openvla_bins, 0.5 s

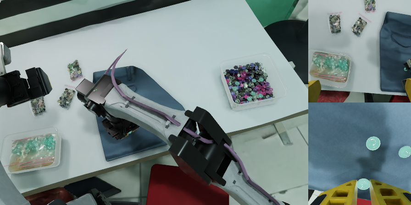R -80 89 724, 13 45 89, 83 -54 15, 13. L -305 -21 529, -5 1 100, 94 -34 5, 94. Camera 725, -12 -45 -88

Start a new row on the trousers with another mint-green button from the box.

129 134 139 128 128 128 24 128 128 128 128 128 128 255
